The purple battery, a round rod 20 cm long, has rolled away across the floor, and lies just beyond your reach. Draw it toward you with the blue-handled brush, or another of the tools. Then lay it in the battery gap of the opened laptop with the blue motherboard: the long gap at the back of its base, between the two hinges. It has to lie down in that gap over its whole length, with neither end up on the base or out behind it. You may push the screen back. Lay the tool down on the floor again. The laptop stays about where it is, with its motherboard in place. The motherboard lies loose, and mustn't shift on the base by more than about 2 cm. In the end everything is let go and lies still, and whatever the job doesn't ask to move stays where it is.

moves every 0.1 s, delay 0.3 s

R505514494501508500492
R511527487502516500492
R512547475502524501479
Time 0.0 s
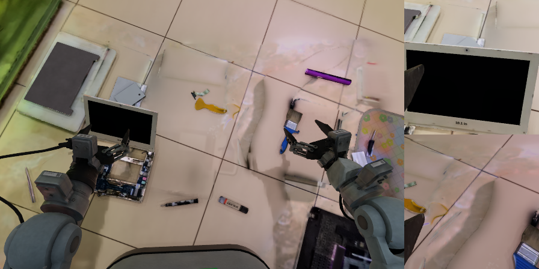C579 R583641284480556580597500525101e599578136 L448642281510558581599501487101e429588131

R517554473503529500484
R515560469502530502476
R517558471503530501484
R511543480502522501485e480511509
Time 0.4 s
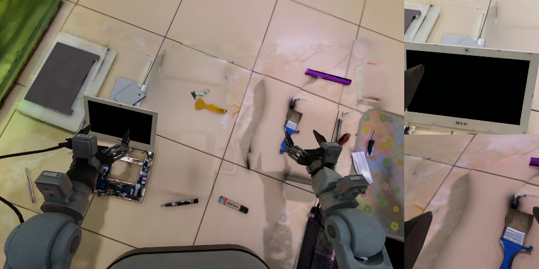C579 R589653278504552585600497497086e585582131 L448642281510558581599501487101e429588131

R505531486500513501492e504505510
R504513496500505499500
R498506499
hold
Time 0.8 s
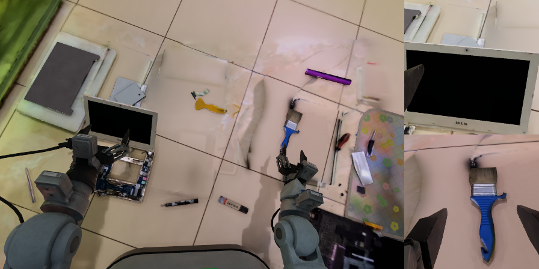C579 R595672268534549580592500461063e566588130 L448642281510558581599501487101e429588131

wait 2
R502512506
R505525511500499500500
R507540515500498500490e520512533
R511549516499497500490e523513542
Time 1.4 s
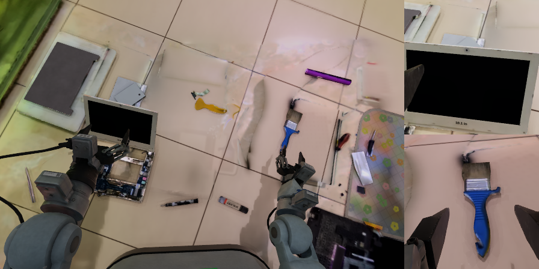C579 R596675268537549579591499458061e568589133 L448642281510558581599501487101e429588131

R509540511498498499493
R504528505
R501517502e508503515
R501511501e512500511
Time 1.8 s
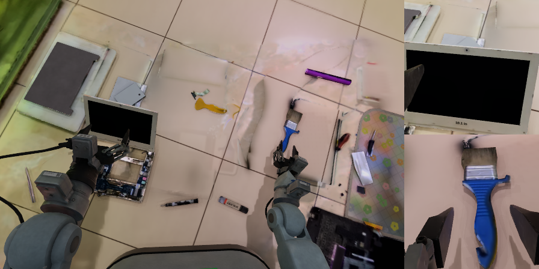C579 R599690274535548580592500460052e573594144 L448642281510558581599501487101e429588131

R501505501
R500502501
hold
hold
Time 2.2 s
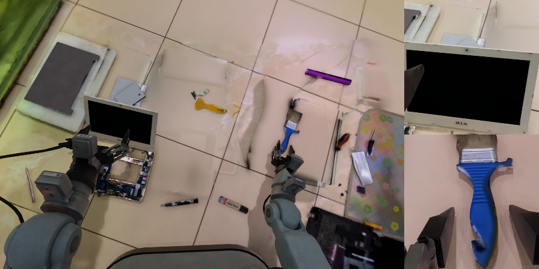C579 R599696275535549580592500460051e575595150 L448642281510558581599501487101e429588131

hold
R501500500500500500460
R501500500500499500460
R500500500500499500461
R500500499500500499480
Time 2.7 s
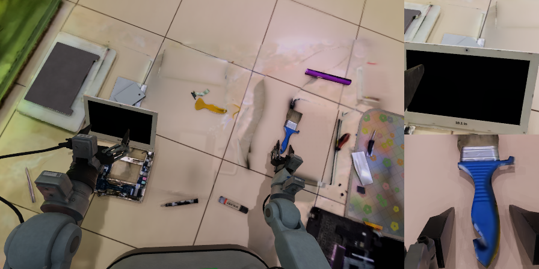C579 R599697275535549580592500460045e576595151 L448642281510558581599501487101e429588131

R499500499500500500483
R498500500500500500483
R499500500500500500483
R500482500496495493490
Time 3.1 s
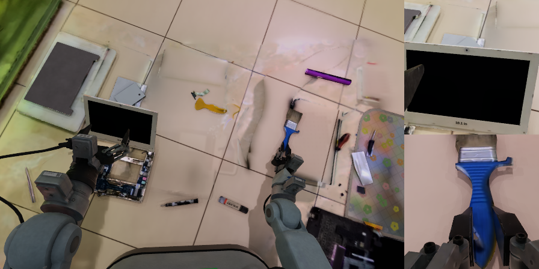C579 R600696275535549580592499461018e576595151 L448642281510558581599501487101e429588131

R500464500493490486490
R502454506491482477490
R501456510488476470490
R503460511487474468490
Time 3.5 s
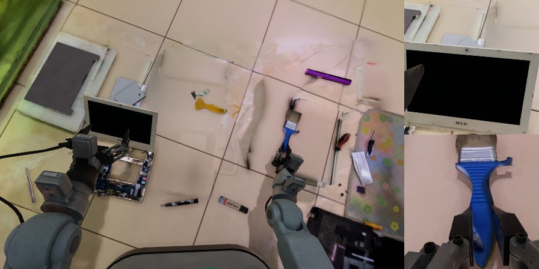C579 R600693275534551579593491466018e580593149 L448642281510558581599501487101e429588131

R502465512486473468490
R503468512486473468490
R503468513487473468490
R504471515487473468490
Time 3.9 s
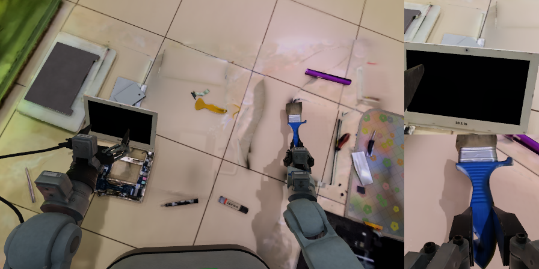C579 R602677277530554579585447504018e598584147 L448642281510558581599501487101e429588131

R506474517486473468490
R509474522487472469490
R512474525489471469490
R518479528489471469490
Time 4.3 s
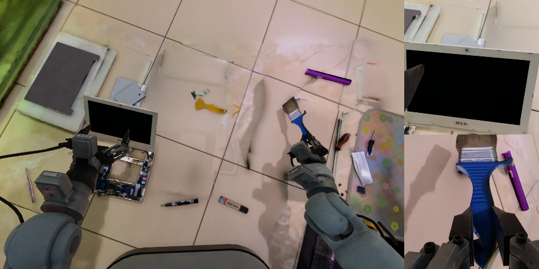C579 R606666281525559577541422547018e618570157 L448642281510558581599501487101e429588131

R520484529488471469490
R523484532489471469490e510477527
R524485532489471469490e506484521
R527488534489473470490
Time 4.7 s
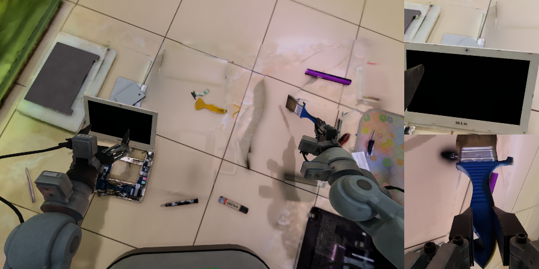C579 R611658291520563575479428567018e631554174 L448642281510558581599501487101e429588131

R530488536490474471490
R539489548494480479490
R547491557496487486490
R551493562497490488490
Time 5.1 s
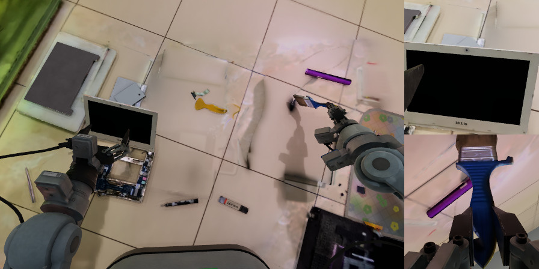C579 R620653304517569571425462555018e634548185 L448642281510558581599501487101e429588131

R551495562497490488490
R552496559497490488490
R552495557497491488490
R543495541498495491490
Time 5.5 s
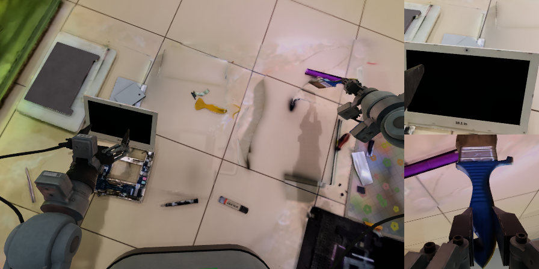C579 R636651326515570569408484537018e630551198 L448642281510558581599501487101e429588131

R533496527498498495490
R519499510498499497490
R509498503
R504500499
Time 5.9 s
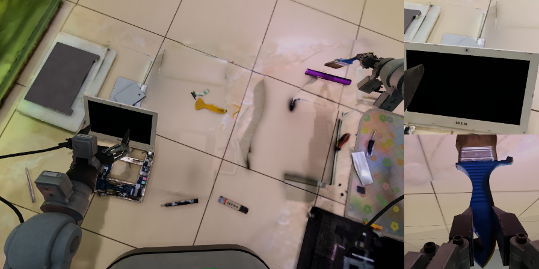C579 R651650346515571568403498524018e620554216 L448642281510558581599501487101e429588131

R502499500
hold
hold
hold
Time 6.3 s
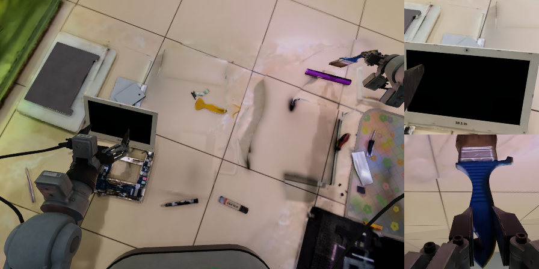C579 R654650348517572568403500524018e617554220 L448642281510558581599501487101e429588131

R500509501
R500519501
R499527494
R502527488
R500519475
R495508468
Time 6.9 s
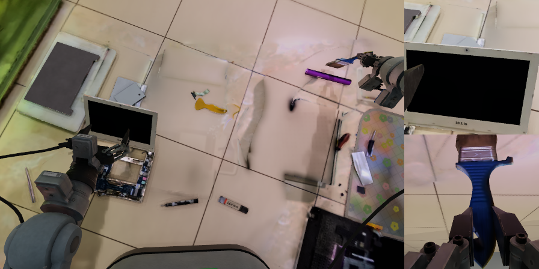C579 R653654348516571568403500523018e615556222 L448642281510558581599501487101e429588131

R490500460499499501490
R482501455497499502490
R479502452497499502490
R478501453497498502490
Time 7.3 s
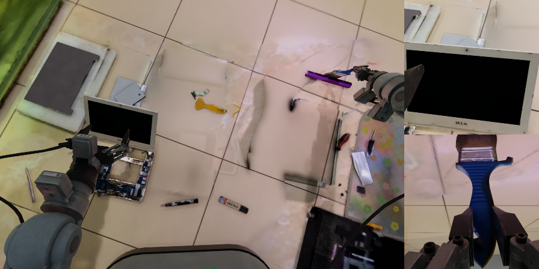C579 R654659338518572567403501525018e619557214 L448642281510558581599501487101e429588131

R481501452497498501490
R483500452497499501490
R483501455497499501490
R484501459497499501490
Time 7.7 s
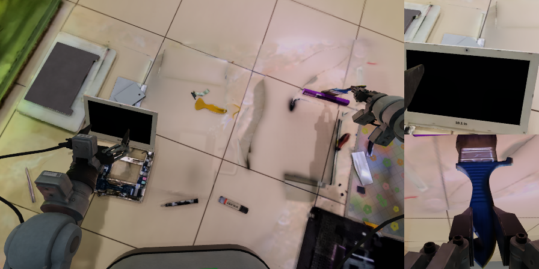C579 R649659318517575564403500525018e630549198 L448642281510558581599501487101e429588131

R488496469
R492491477
R497478494
R499469505
